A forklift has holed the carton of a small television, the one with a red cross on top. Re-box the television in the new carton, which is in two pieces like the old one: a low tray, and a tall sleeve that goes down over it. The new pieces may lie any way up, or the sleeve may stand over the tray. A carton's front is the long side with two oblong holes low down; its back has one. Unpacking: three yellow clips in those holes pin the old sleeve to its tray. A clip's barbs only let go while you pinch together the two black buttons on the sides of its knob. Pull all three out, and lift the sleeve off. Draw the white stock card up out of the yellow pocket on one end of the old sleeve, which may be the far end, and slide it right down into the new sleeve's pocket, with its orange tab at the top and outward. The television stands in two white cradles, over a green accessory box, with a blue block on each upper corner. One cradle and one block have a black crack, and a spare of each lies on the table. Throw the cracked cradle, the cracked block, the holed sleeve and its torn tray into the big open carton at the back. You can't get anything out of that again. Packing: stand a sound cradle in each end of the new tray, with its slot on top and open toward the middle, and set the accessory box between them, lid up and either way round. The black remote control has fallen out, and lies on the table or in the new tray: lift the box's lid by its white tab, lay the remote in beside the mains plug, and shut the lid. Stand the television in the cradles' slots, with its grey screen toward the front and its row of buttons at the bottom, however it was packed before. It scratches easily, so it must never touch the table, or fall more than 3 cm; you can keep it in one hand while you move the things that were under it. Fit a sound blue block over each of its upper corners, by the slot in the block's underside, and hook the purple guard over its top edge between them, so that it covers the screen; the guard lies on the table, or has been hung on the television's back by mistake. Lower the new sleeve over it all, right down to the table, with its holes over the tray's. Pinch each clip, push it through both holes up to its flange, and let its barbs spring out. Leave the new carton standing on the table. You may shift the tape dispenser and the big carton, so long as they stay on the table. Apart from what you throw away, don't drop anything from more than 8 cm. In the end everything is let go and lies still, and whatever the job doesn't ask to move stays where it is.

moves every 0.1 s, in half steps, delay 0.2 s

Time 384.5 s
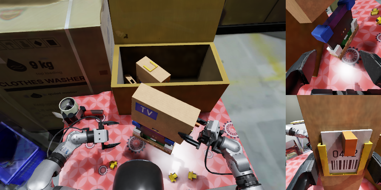C556 R531650317412492547547504588072e579654249 L473684321588539526510540409079e417651267

R486494503504502496490 L498502496
R486494503 L498502496
R486492503504500496490
R490492503
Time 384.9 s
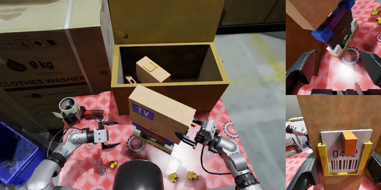C556 R528652318412496548548504588072e579653250 L473684321588539526510540409079e417651267

R494490503
R498486502506500501490
R498484502508500501490
R498484502508500501490
